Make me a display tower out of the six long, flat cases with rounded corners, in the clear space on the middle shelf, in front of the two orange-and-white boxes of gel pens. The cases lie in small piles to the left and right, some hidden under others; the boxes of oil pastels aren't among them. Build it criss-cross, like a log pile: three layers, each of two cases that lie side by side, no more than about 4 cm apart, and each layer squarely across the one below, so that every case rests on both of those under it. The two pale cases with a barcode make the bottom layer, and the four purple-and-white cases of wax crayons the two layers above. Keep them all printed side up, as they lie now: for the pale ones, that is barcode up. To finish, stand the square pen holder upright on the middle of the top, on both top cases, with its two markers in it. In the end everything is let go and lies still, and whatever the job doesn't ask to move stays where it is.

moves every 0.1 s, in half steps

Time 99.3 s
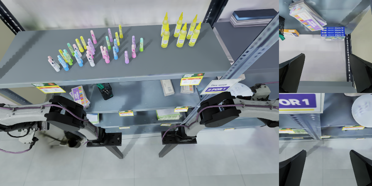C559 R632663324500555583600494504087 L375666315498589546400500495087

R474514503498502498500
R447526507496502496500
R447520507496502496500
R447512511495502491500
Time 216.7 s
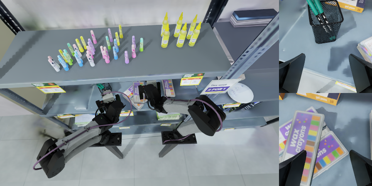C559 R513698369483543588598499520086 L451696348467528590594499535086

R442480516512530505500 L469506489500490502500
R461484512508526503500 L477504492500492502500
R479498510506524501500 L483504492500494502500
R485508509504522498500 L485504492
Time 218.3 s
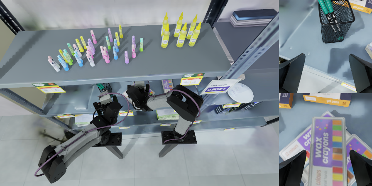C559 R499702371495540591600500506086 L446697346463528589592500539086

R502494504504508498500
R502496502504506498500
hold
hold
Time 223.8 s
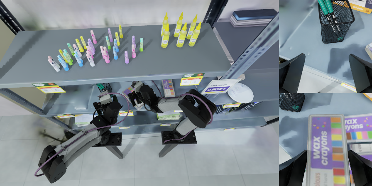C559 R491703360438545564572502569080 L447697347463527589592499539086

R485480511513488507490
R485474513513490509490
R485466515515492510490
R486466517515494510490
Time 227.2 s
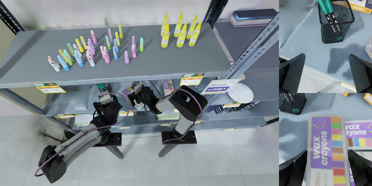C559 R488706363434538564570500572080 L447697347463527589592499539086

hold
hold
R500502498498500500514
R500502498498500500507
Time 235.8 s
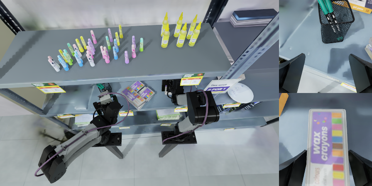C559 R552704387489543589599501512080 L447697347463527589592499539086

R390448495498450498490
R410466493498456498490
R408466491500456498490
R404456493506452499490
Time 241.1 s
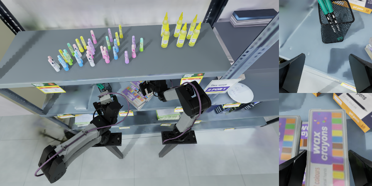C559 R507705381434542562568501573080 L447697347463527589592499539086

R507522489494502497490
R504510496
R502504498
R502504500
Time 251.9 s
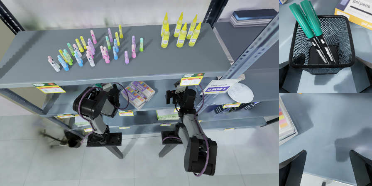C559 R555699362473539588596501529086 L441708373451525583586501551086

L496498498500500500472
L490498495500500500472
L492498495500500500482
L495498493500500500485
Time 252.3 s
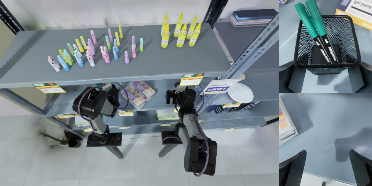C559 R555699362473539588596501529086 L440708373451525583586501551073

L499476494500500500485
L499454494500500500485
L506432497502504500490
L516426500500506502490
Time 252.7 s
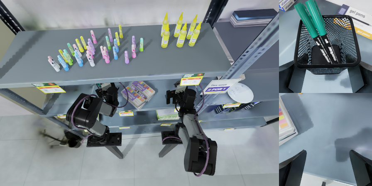C559 R555699362473539588596501529086 L441699374452522585586497550073

L544440502494522503490
L566452500487536507490
L584470500487548507490
L590480501487552507490
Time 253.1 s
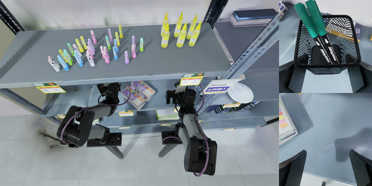C559 R555699362473539588596501529086 L449690375466522591593497536073

L593488499491554505490
L597484499496554504490
L601476498502556500490
L605472498504556498490
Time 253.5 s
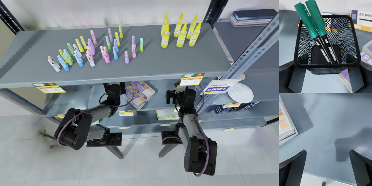C559 R555699362473539588596501529086 L463690375490525596599500511073

L607474494504556498490
L607476490504556498490
L608474488506558499490
L608474488506558499490
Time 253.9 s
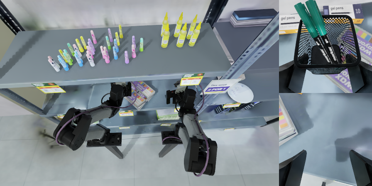C559 R555699362473539588596501529086 L477690373515527595599500484073

L603466492508554497490
L597460495511548495490
L585458498513542493490
L562460500513530493490
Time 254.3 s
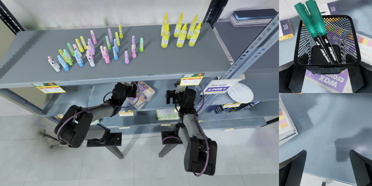C559 R555699362473539588596501529086 L488690372535528589593500463073

L550470499511526493490
L546476498509522495490
L544478498509520495490
L542478500509518495490
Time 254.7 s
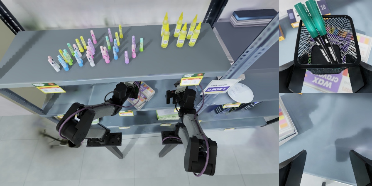C559 R555699362473539588596501529086 L493692371543530585589500455073

L538474502511516493490
L536474501511516493490
L536472501511514493490
L536472501511514493490
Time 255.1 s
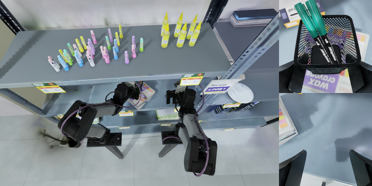C559 R555699362473539588596501529086 L495693371547531583587500450073

L530470503511512493490
L526470505511510493490
L522470504511508493490
L518470506511506493490
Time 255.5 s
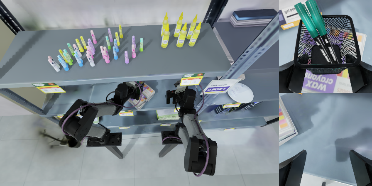C559 R555699362473539588596501529086 L497694370550530581585500448073

L518468506511504493490
L516468506511504495490
L514472505509504495490
L510478503506502497490
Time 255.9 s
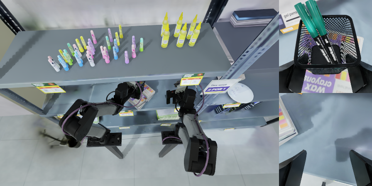C559 R555699362473539588596501529086 L498691371551527581585500447073

L506484501
L502490500
L500492500
L498494502
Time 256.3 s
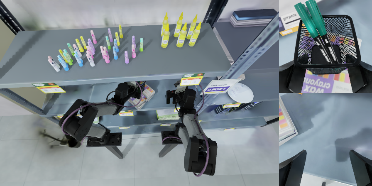C559 R555699362473539588596501529086 L499690371552526581584500446073

L498496500
L498496500
hold
hold
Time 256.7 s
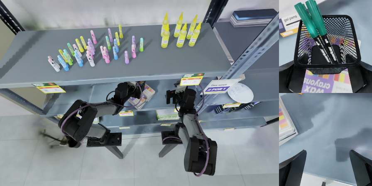C559 R555699362473539588596501529086 L499689371552525581584500446073

L498504500
L498506500
L498506500
L498506500
L498506500
L498506500
L498506500
L498506500
L498506500
L498506500
L498514500
L498518500
L498524500
L500524498
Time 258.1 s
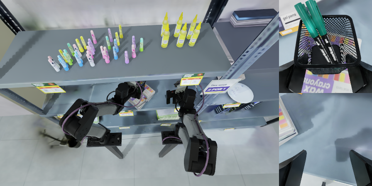C559 R555699362473539588596501529086 L499691371552527581584500446073

L498522498
L498524498
L496524496
L495522491
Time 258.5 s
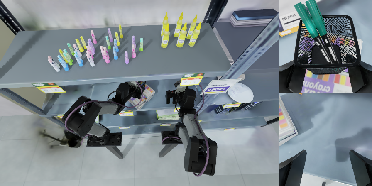C559 R555699362473539588596501529086 L500692372552526581584500446073

L493520489
L493518489
L493520489
L491522489
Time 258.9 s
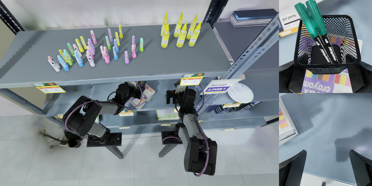C559 R555699362473539588596501529086 L500693372552525581584500446073

L493518491
L496508496
L498504498
L498504498
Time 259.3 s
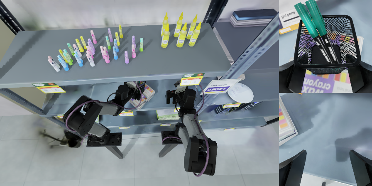C559 R555699362473539588596501529086 L499694371552525581584500446073

hold
hold
hold
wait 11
L500502500500500500514
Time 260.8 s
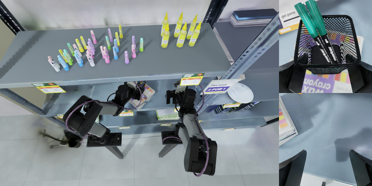C559 R555699362473539588596501529086 L499694371552525581584500446074

L500502500500500500514
L500502500500500500512
hold
hold
hold
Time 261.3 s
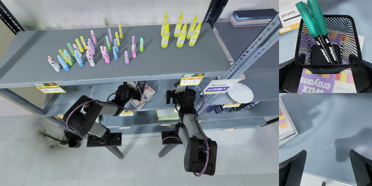C559 R555699362473539588596501529086 L499694371552525581584500446086

hold
hold
L488498483
L477498464
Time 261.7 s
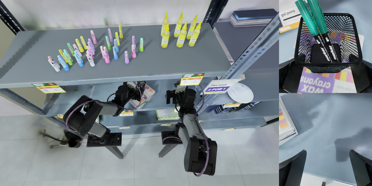C559 R555699362473539588596501529086 L498695369552526581584500446086

L463492442
L462482438
L467490451
L470506455494500503500
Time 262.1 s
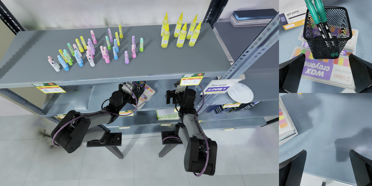C559 R555699362473539588596501529086 L493691361553520582584500446086

L472518459489500507500
L472522459489500507500
L475520463489500505500
L479522468489500507500
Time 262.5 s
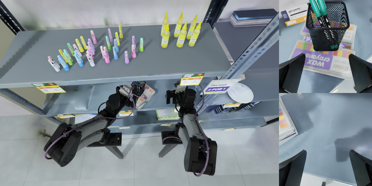C559 R555699362473539588596501529086 L490690356553520582584500446086

L483524472489500507500
L484522474489500505500
L484522476489500505500
L484520476491500505500
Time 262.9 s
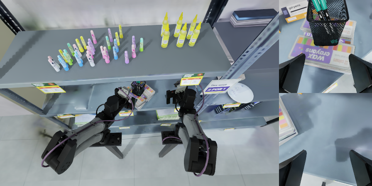C559 R555699362473539588596501529086 L488690353553521582584500446086

L486518479491500505500
L488518483491500505500
L491520487491500505500
L493520489491500505500
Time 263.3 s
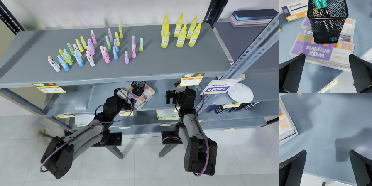C559 R555699362473539588596501529086 L487691352553521582584500446086

L495518491491500505500
L495514493494500503500
L497510494494500503500
L496506496
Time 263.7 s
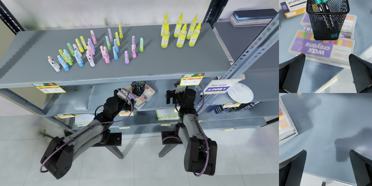C559 R555699362473539588596501529086 L487693351553524582584500446086

L498504498
hold
L502496500
L502492502
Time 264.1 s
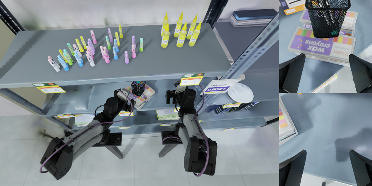C559 R555699362473539588596501529086 L486694351552526581584500446086

L502492502
L502492502
L504492502
L502492502
L502492504
L502490502
L502492502
L504490502
L502492502
L502492502
L502492502
L502494502
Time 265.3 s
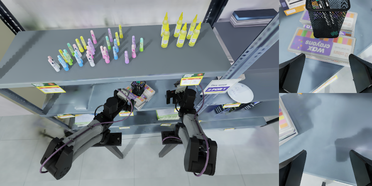C559 R555699362473539588596501529086 L486693351552526581584500446086

hold
hold
hold
hold
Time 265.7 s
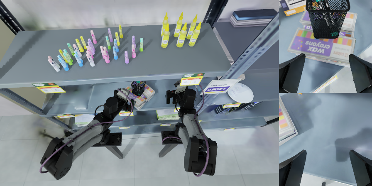C559 R555699362473539588596501529086 L486693351552526581584500446086

hold
hold
hold
hold
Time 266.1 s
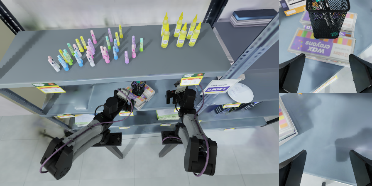C559 R555699362473539588596501529086 L486693351552526581584500446086

hold
hold
hold
hold
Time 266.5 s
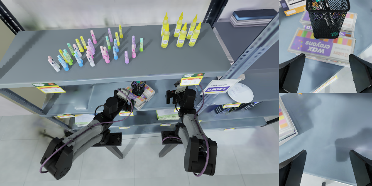C559 R555699362473539588596501529086 L486693351552526581584500446086

done
